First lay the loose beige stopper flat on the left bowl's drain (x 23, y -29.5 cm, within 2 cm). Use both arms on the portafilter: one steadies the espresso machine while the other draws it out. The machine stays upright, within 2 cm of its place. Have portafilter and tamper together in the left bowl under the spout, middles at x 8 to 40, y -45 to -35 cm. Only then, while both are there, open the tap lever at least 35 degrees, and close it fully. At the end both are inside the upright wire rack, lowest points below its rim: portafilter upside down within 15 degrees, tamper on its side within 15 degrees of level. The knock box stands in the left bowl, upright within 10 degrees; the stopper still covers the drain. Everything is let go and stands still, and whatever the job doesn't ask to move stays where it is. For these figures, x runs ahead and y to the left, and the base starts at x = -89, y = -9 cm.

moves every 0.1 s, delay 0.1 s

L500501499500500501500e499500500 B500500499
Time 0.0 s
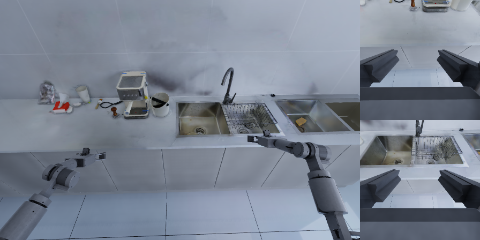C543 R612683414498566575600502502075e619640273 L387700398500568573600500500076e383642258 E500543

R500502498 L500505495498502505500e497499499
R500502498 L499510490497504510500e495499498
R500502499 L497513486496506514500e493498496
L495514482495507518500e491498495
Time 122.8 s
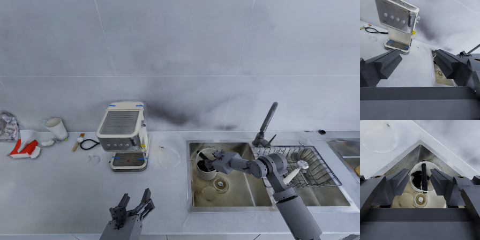C543 R538689379474574562578479559044e598644262 L463648316506541591595469508066e390634211 E500543

hold
hold
hold
hold
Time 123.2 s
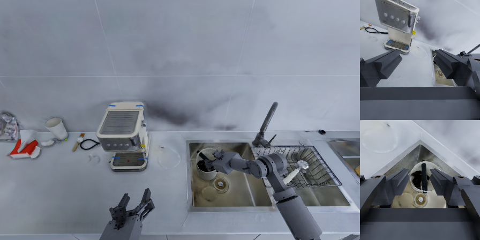C543 R538689379474574562578479559044e598644261 L463648316506541591595469508066e390634211 E500543

hold
hold
hold
hold
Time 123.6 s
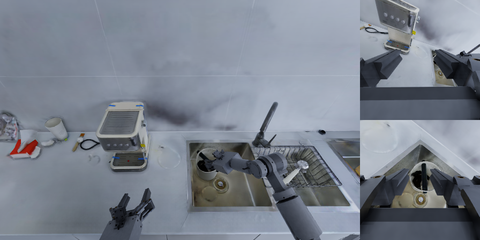C543 R538689379474574562578479559044e598644261 L463648316506541591595469508066e390634211 E500543

done
